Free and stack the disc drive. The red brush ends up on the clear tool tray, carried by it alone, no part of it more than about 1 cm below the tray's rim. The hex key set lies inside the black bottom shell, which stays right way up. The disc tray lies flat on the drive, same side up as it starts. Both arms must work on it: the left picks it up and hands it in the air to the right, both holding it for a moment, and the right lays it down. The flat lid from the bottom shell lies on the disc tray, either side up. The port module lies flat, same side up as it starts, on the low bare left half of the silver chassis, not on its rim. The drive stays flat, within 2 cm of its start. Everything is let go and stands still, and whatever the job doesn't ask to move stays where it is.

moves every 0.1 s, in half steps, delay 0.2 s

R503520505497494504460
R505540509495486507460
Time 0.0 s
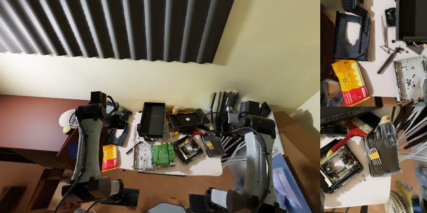C547 R586641340504588548600498495098 L443643350505590544600497494098

R509580520490476508479
R511606528486468510500
R513630531480462509500
R513634531479458506500
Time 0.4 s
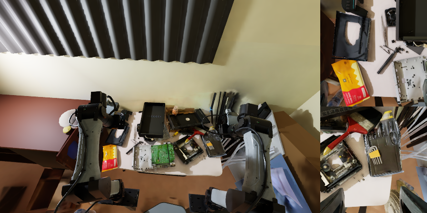C547 R588649342500590544600501499057 L443643350505590544600497494098

R511634530481458505500
R509634530485460505500
R501622527487466502500
R494612521488472500500
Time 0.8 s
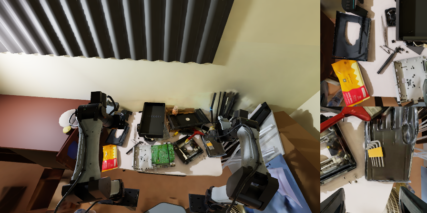C547 R591675348490595530598505519056 L443643350505590544600497494098

R493582517492484499500
R494562511494492499500
R492542509
R493532507
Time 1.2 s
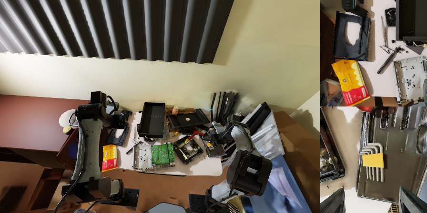C547 R592691350487596524596506527056 L443643350505590544600497494098

R493520505
R493512503
R493508503
R493508505
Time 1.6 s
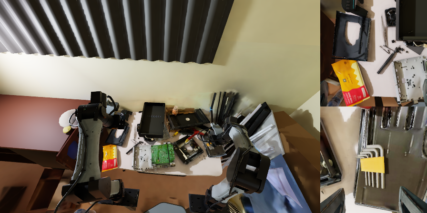C547 R591694351488597523596506527056 L443643350505590544600497494098

R495508505
R495506505
R495508503
R495506505
R495506505
R495506503
R495506505
R495506505
R495506505
R488530510506498503500
R481556515513498504500
R478570508507498505500
R477568504503500507500
R484550509
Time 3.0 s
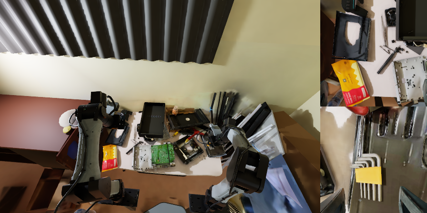C547 R591699353489595528596502528056 L443643350505590544600497494098

R487538506497502506500
R491522503497502504500
R494512501498502500500
R494512499
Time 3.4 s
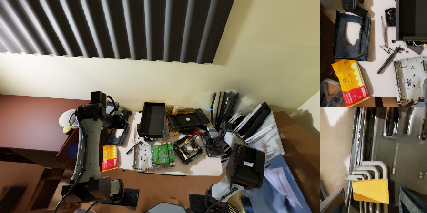C547 R590707354489595529596503528056 L443643350505590544600497494098

R494512497
R494512497
R494512499
R494512499
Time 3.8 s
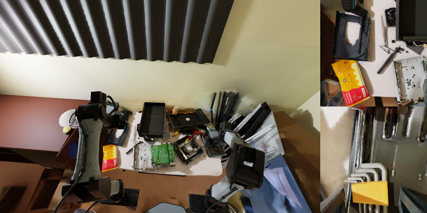C547 R590707354490595529596502527056 L443643350505590544600497494098

R494512497
R494512497
R494512497
R494512497
R494512497
R492512497
R493510495
R495510495
R495510495
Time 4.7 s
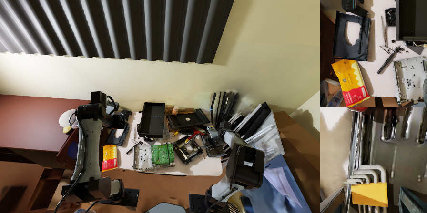C547 R591707355491595530596501527056 L443643350505590544600497494098

R495510495
R495510495497498504464
R495510495497498504464
R495504493497498504482
R499502494498500502486
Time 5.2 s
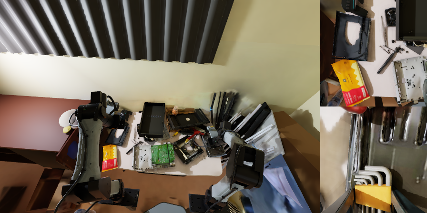C547 R591707356491595531596500527034 L443643350505590544600497494098

R499502494498500502486
R499502494498500502486
R499502494
R499502494
R499502494
R499502496
R499502496
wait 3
R498446512507500497490
R497392526515500497490
R479372549513500498490
R463356585519502497490
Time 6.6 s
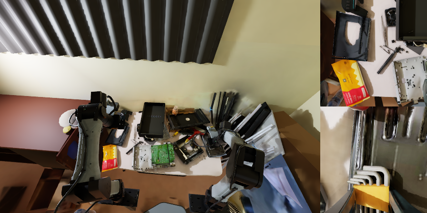C547 R589706351488597523596506527034 L443643350505590544600497494098

R429376605518504499490
R408408610514508502490
R395440612507510505490
R391450611507514505490
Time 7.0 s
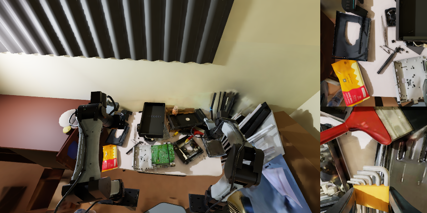C547 R578690364486596525595506530034 L443643350505590544600497494098

R391448613509514506490
R389446613509514508490
R385444612510514512490
R379446611510514514490
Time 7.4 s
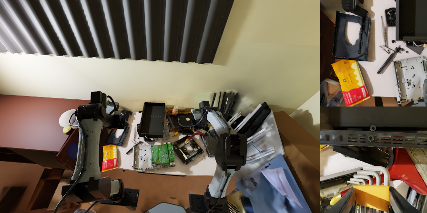C547 R558689379483596520595511528034 L443643350505590544600497494098

R385458600509512516490
R388468594511510516490
R417480571510508514490
R439486556510508512490
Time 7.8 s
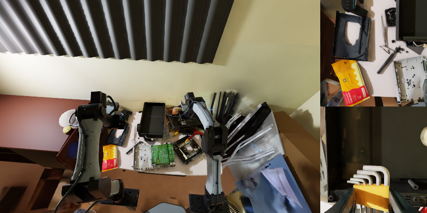C547 R541688393479596519595516525034 L443643350505590544600497494098

R467480547515508507490
R483474548520508501490
R493480531516506499490
R495490517511502498490
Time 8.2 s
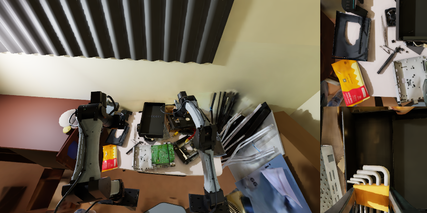C547 R533693399477596518596519522034 L443643350505590544600497494098

R499488508507502497490
R499482508509502497490
R496478511511500498490
R496474511511500498490
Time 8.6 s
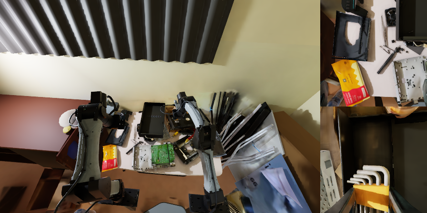C547 R533695400477596519596519521034 L443643350505590544600497494098

R495466515513500498490
R495466515513500498490
R495466515512500500490
R495466515512500500490
R495466515512500500490
R495466515512500500490
R495466515512500500490
R495468515512500500490
R496470513510500500490
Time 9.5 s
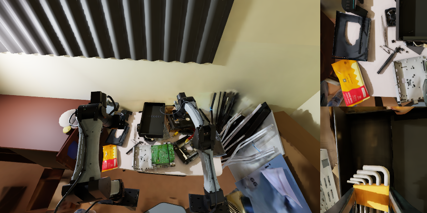C547 R533696400478596518596518520034 L443643350505590544600497494098

R498476510508500499490
R498478510508500499490
R499484506
R499484504
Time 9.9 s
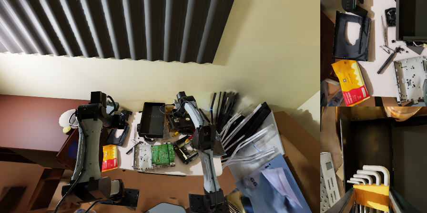C547 R532694401478595520596517521034 L443643350505590544600497494098

R499484504
R499484506
R499484504
R499484506
R499484504
R499484506
R499484504
R499484506
R499482508510502500490
R498480512516502499490
R499496506513502496490
R500498502511502496490
R500492502511502498490
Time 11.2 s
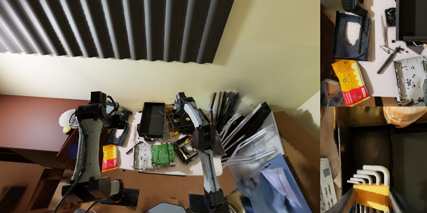C547 R532697403479595523596516521034 L443644350505590544600497494098

R502488500508502499490
R503502496502502498490
R503518496498502498490
R503512496
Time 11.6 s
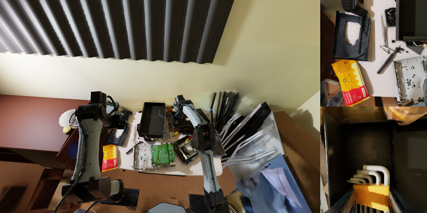C547 R532703403481595524597514521034 L443644350505590544600497494098

R503510496
R503508496
R500506498
R500506498
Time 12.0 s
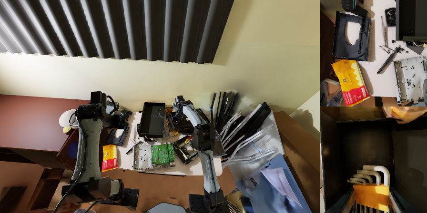C547 R532703403481595524597514521034 L443644350505590544600497494098

R500504498
R502504498
R500504498
R500506498
R500506498
R502504498
R502504498
R502506498
R500506498498500500514
R500504498498500500507
R502504498
R502504498
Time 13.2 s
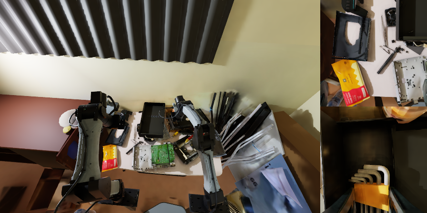C547 R532703403481595524597514521040 L443644350505590544600497494098

R502504498
R502504498
R502504498
R502504498
R502504498
R512440500508500501500
R524374500515500505500
R547354476513516498500
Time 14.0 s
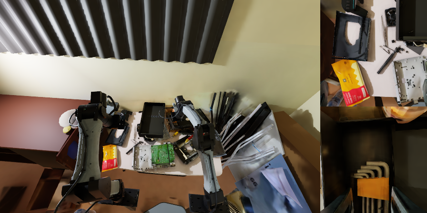C547 R532703402481595523597514521041 L443644350505590544600497494098

R563344456513532494500
R578372438513560486500
R586420426508584479500
R609470413495606473500
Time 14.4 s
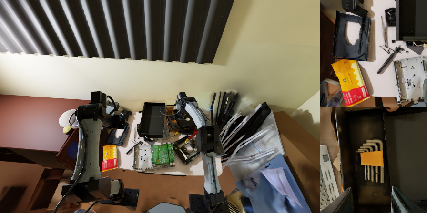C547 R536688396485596524598512514041 L443644350505590544600497494098

R628494409487620469500
R623510410485616471500
R611516422490610474500
R588524452501586480500
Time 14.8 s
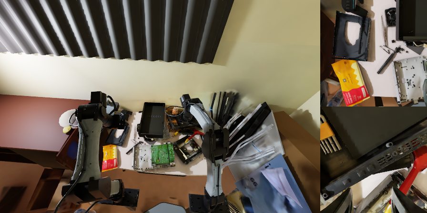C547 R552686379513598514592493462041 L443644350505590544600497494098

R565530475507564485500
R543524487508540489500
R532518493507526493500
R519518493501514494500
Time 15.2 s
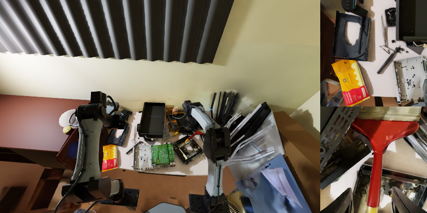C547 R561694373524597504573484433041 L443644350505590544600497494098

R509520493499508494500
R509514495499504496500
R511514496499504496500
R511514496497504495500
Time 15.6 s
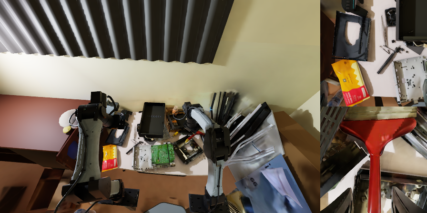C547 R562696373525597503570484430041 L443644350505590544600497494098

R511512496499504496500
R513512496
R513508496
R511508496
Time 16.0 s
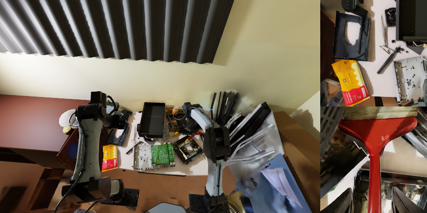C547 R562696373525597503569484430041 L443644350505590544600497494098

R511506498
R513508496
R513506496
R511506496
R513506498
R513506498
R511506498
R511506498
R525528498499502496487
R538548501499502496487
R540560495495500495494
R542562491493500495500
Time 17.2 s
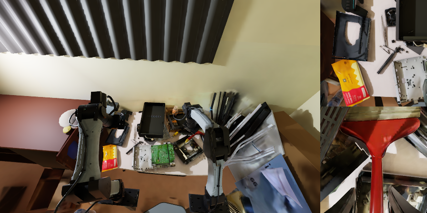C547 R562699374525597504569485429029 L443644350505590544600497494098

R534550492495500495500
R528540491497500495500
R516524493
R506516491
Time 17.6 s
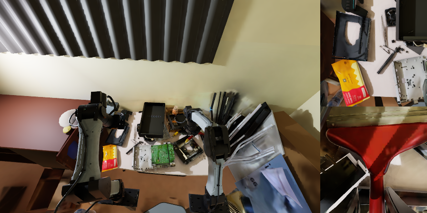C547 R565706374525597503569484429028 L443644350505590544600497494098

R505512493
R509512493
R511512494
R511510494
R511512494
R511512494
R511510494
R511510494
R511510494
R511512494
R511510494
R509510493
R509510495
R509510493
R514514492497500493500
R516518489497500493500
R516516491497500493500
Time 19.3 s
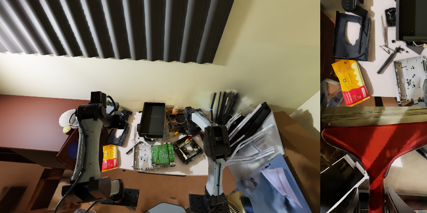C547 R565707373526597503569484429028 L443644350505590544600497494098

R513510494
R508502499
R504498501500500500500
R504498503
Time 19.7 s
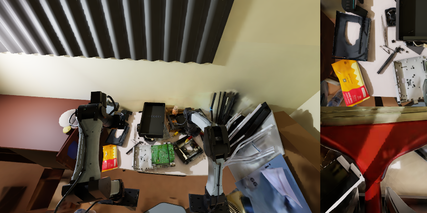C547 R566709373527596502569482430028 L443644350505590544600497494098

R504496503
R502496502
R504498503
R503496505
R504496503
R504496503
R503498505
R504498503
R504496503
R504498503
R504498503
R504496503
R502498500500500500471
R500500500500500500471
R500500500500500500483
R500500500500500500483
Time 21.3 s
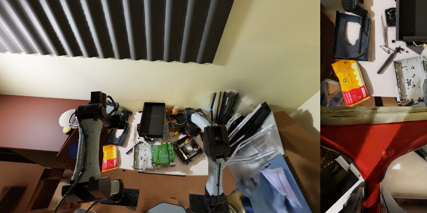C547 R566709373527596502569482430017 L443644350505590544600497494098

R500500502500500500483
hold
R502484502499506506490
R506466503498510512490
R507460497494514511490
R509460495496518511490
R510444490500520510490
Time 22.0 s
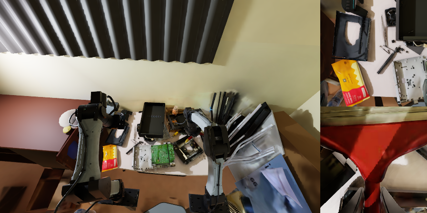C547 R565707371525597498568480430017 L443644350505590544600497494098

R507426483505522509490
R494432464501520506490
R485440447499520504490
R491434437504516503490
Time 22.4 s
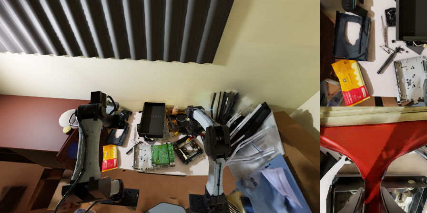C547 R566702366522597488563477426017 L443644350505590544600497494098

R499432427504512503490
R521432437512498500490
R545434449521488496490
R566450469531464499490
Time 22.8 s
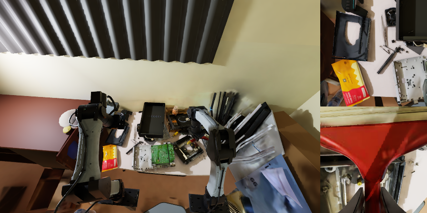C547 R567693355521597485558475422017 L443644350505590544600497494098

R584462486536442500490
R591472492534424504490
R585476489532410506490
R579478489529400509490
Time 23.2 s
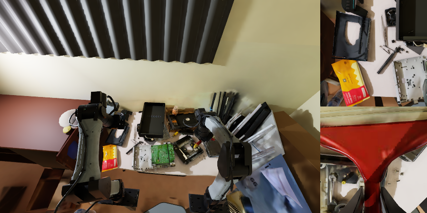C547 R575689352520598505569490429017 L443644350505590544600497494098

R573478490529394511490
R564508495526392517490
R553538497521392522490
R531548499517406521490
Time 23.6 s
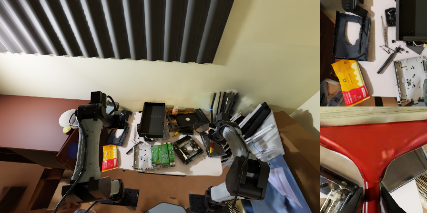C547 R594687351507596528594504465017 L443644350505590544600497494098

R513546504519422520490
R499528506520442516490
R497514508518458511490
R493506507511474506490
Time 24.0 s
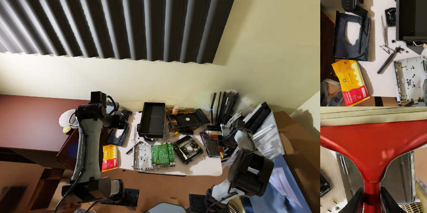C547 R600696350487594530599514501017 L443644350505590544600497494098

R491504505506484501490
R493498503506492501490
R495496503506494501490
R498496502506496501490
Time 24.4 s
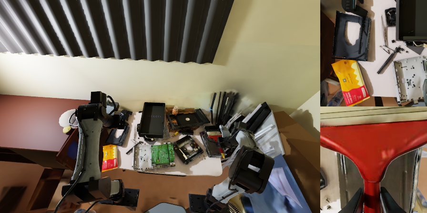C547 R600697350483594530598515510017 L443644350505590544600497494098

R496496501506496503490
R495496503506496503490
R495496503506496503490
R495496503506496503490
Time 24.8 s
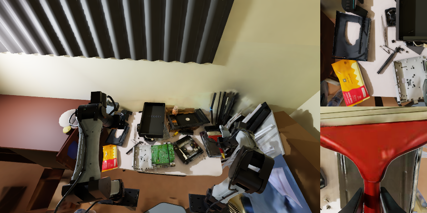C547 R600697350483594530598515510017 L443644350505590544600497494098

R495496503506496503490
R495496503506496503490
R495496503506498503490
R495496503506498503490
R494498501
R494498501
R496496501
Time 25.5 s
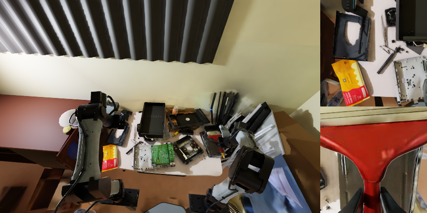C547 R600697350483594531598515512017 L443644350505590544600497494098

R496496501
R496496501
R500514498
R507532497504502501490
R501542494
R495546493499500504490
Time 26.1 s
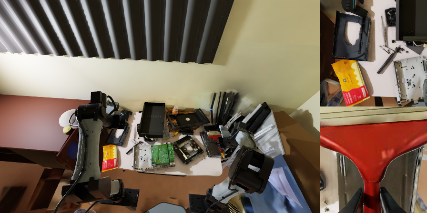C547 R600698351483593532598514512017 L443644350505590544600497494098

R493536495
R494526497
R496512497
R496504499
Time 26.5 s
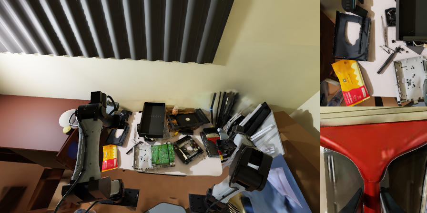C547 R600705350483593532598514512017 L443644350505590544600497494098

R496502499
hold
hold
hold
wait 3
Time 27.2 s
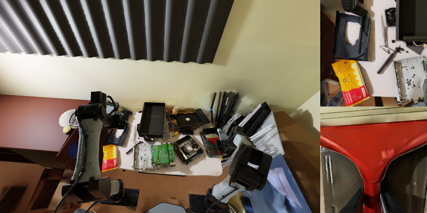C547 R600706350483593532598514512017 L443644350505590544600497494098

hold
hold
R498500498500500502540
R498500498498500500540
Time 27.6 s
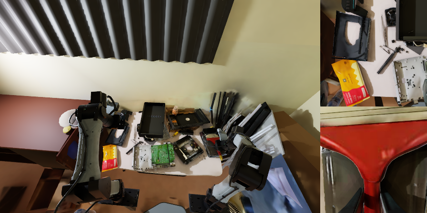C547 R600706350482593533598515512017 L443644350505590544600497494098

R507450507505502495540
R520402514509502485540
R504376523513506482536
R489362541524508480516
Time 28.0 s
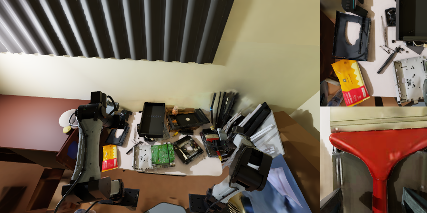C547 R597703349477592531597520513082 L443644350505590544600497494098

R438412540522514488500
R398464539519520493500
R375490539517526497500
R372498534514534500500
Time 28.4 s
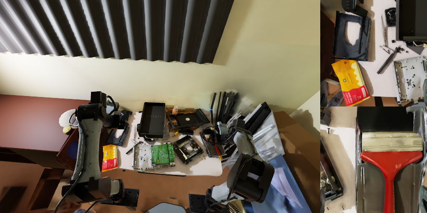C547 R591689355484588544598511515097 L443644350505590544600497494098

R383510544510540500500
R390526548507544497500
R420534563509542497500
R448538576511540496500
